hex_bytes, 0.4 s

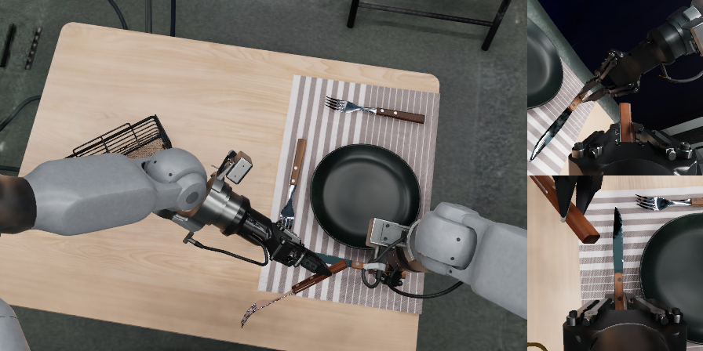R 192 1232 252, -23 97 6, 20 -1 98, 12. L 105 1134 225, 83 39 -41, 9 -81 -58, 15. Camera 1285, 0 95 33, 100 0 0

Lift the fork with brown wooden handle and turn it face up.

7FD7FE80280180A808FFF7D38506B667D96F5A6FFF
